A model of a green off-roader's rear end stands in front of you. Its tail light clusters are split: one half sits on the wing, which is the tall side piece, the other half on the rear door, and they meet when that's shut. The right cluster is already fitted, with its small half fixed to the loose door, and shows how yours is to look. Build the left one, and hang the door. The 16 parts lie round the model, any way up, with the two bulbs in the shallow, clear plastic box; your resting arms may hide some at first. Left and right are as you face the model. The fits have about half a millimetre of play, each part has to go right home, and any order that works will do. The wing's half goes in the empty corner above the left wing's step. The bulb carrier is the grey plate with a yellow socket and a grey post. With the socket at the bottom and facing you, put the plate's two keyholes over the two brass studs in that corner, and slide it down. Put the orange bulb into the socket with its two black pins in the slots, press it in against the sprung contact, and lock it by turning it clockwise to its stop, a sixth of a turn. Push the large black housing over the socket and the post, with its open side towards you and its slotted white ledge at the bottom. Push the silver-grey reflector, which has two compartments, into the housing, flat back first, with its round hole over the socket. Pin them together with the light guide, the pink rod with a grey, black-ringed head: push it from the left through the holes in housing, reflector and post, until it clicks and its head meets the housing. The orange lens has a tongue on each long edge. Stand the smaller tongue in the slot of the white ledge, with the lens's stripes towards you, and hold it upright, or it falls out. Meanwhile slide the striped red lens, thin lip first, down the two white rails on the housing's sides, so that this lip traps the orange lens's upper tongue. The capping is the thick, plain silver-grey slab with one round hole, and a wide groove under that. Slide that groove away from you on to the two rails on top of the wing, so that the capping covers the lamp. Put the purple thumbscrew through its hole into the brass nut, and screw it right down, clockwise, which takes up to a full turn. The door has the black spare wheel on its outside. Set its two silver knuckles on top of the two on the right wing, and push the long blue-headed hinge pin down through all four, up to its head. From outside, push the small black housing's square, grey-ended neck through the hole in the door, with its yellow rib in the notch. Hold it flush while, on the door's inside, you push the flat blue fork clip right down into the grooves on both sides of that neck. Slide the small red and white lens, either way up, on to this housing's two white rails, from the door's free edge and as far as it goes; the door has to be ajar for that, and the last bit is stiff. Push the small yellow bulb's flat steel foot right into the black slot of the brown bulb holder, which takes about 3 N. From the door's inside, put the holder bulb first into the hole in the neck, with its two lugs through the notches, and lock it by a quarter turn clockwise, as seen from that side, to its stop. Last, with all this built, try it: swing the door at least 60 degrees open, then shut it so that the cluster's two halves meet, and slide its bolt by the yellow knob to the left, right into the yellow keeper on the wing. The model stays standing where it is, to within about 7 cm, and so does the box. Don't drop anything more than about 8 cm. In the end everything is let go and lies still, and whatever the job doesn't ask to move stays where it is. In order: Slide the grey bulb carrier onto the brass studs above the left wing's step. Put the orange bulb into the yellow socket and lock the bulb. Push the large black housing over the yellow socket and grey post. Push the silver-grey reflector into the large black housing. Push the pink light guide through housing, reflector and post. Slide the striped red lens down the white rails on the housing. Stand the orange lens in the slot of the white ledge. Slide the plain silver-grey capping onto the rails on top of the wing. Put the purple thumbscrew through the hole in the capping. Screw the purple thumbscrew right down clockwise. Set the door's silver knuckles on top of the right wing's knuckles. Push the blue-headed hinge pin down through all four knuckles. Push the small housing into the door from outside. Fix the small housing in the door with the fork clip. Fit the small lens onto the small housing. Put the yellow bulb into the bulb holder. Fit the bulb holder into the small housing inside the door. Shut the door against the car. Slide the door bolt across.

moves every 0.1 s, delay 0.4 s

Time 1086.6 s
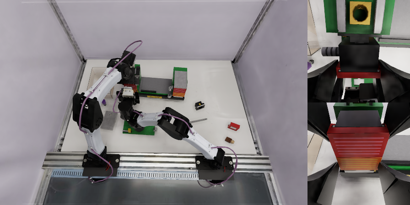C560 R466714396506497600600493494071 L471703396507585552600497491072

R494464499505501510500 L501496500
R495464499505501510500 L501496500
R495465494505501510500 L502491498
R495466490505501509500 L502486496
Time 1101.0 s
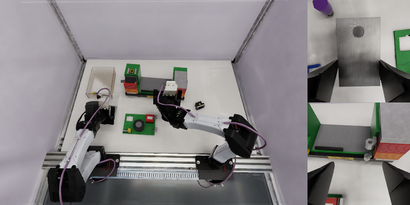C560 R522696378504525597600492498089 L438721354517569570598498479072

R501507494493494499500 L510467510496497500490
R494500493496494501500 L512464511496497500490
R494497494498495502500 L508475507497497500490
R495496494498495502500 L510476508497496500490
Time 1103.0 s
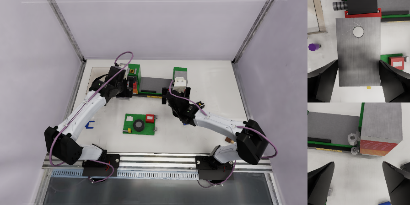C560 R529699378499537593600492504089 L467691374514574566598497482072

L501498519505497500490
L500498518504497500490
L499497516504497500490
L499497516504497500490
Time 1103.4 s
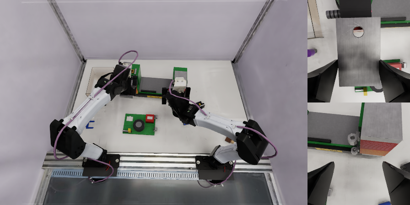C560 R529699378499537593600492504089 L469693377514574566598497483072

L499498516504498500490
L499499516504498500490
L499499517504498500490
L499499517503498500490
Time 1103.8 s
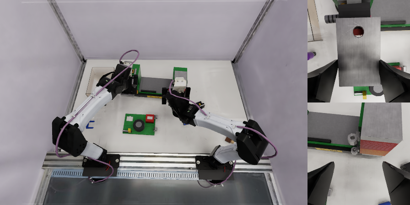C560 R529699378499537593600492504089 L470694379514573567599497483072

L499500516503498500490
L500498514503499500490
L500497512503499500490
L500496510503499500490
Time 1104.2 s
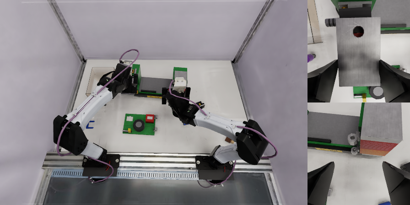C560 R529699378499537593600492504089 L470695382513573567599497484072

L500496509503499500490
L500496509503499500490
L500496509503499500490
L500497508
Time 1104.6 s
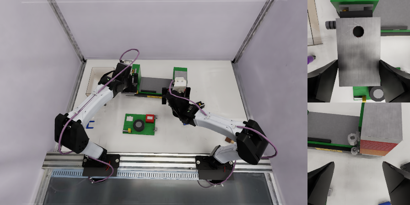C560 R529699378499537593600492504089 L470696383513573567599497485072

L499497506
L498498503
L498499502
hold
hold
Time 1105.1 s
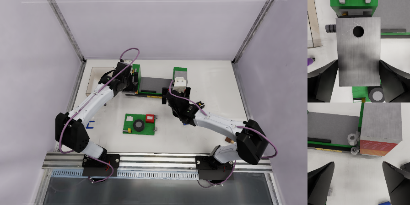C560 R529699378499537593600491504089 L471695385513571569599496485072

hold
hold
hold
L500501502
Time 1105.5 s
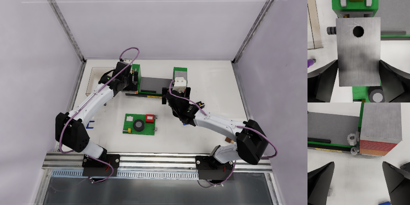C560 R529699378499537593600491504089 L470695385512571569599497486072

L500502505500501500490
L500502508
L500502509
L501501507
L503501506500502499490
L503501506500503499490
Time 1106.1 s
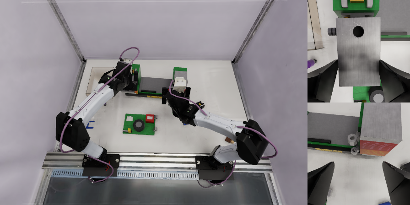C560 R529699378499536593600492504089 L470695386512571570599498486072

L504501505500503499490
L504500503500503499490
L505500500500503498490
L505499499500502498490
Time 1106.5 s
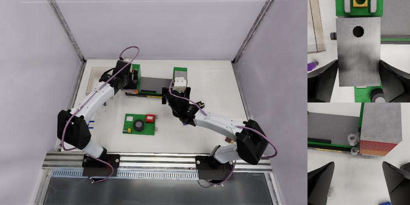C560 R529699378499536593600492504089 L469696389511571570599499486072

L505500499499502498490
L505500499499502498490
L504500499
L503501498
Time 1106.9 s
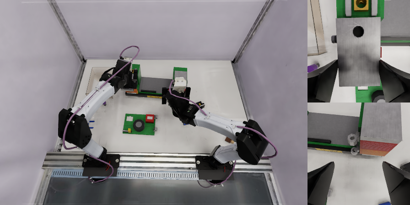C560 R529699378499536593600492504089 L469696390510571570599500485072

L502501498
hold
hold
hold
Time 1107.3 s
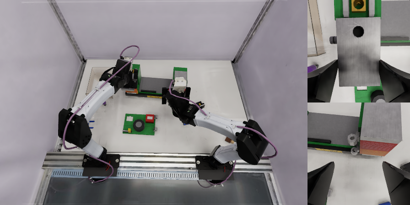C560 R529699378499536593600492504089 L470696390512571570599498484072

hold
L499501501
L499501503
L500500504
L499500505
L499500505
L498500506
L498500507
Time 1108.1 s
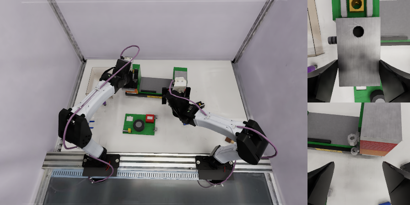C560 R529699378499536593600492504089 L470696390513571569599498484072

L499499509
L499499509
L499499509
L499499509
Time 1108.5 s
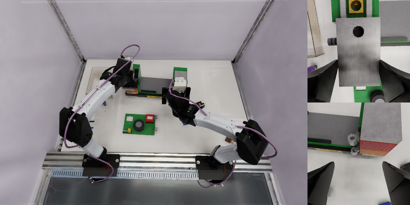C560 R529699378499536593600492504089 L470696391513571569599498483072

L499499508
L499499509
L499499509
L499499508
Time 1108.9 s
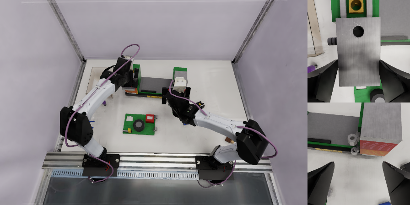C560 R529699378499536593600492504089 L470696391513573567599497483072

L499499508
L499499508
L499499508
L499499508
L499499508
L499499508
L499498508503499502490
L498498509504499503490
L499497509505499504490
L501496510506499504490
L502496510505499503490
L502496509505500501490
L501498508504500499490
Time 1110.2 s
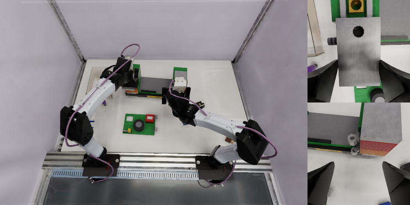C560 R529699378499536593600492504089 L470696391513573567599498483072

L501499507503500497490
L500501506502500495490
L498502505502499494490
L498502504502499496490
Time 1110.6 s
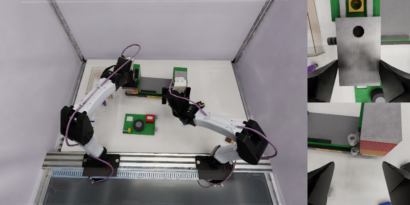C560 R529699378499536593600492504089 L470696391513574567599498483072

L496501505502498497490
L497499506504498499490
L498496507505498500490
L500497507505498501490
L502497506505499501490
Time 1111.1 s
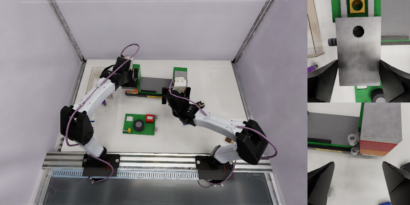C560 R529699378499536593600492504089 L470696391514573566598497483072

L501497506504498500490
L501498506504498500490
L501498506504498500490
L501498506504498500490
L501498506504498500490
L501498506504498500490
L500498506504498499490
L500498506504499499490
L500497506503499499490
L500497506503499499490
L500498506503499499490
L500497506503499499490
